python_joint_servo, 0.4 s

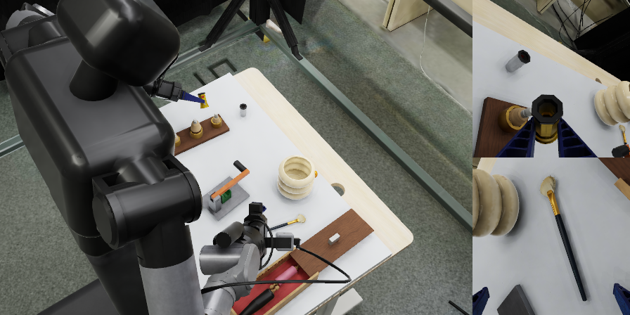R joints 6 -40 39 -107 1 25 8, 297 -142 75, 65 31 -69, -42 -61 -67, 103. L joints -6 59 -49 -74 30 -31 20, 375 294 121, 79 -47 -39, -7 -71 71, 20. Camera -134 -641 1369, 32 47 -83, 83 -56 0
right.servo_j([0.108, -0.694, 0.688, -1.863, 0.015, 0.430, 0.138])
right.gripper.move(0.103)
left.servo_j([-0.113, 1.036, -0.859, -1.290, 0.525, -0.541, 0.357])
left.gripper.move(0.020)

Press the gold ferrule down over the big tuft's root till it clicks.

right.servo_j([0.350, -0.620, 0.471, -2.029, -0.229, 0.604, 0.481])
left.servo_j([-0.092, 1.058, -0.803, -1.253, 0.165, -0.672, 0.736])
left.gripper.move(0.000)
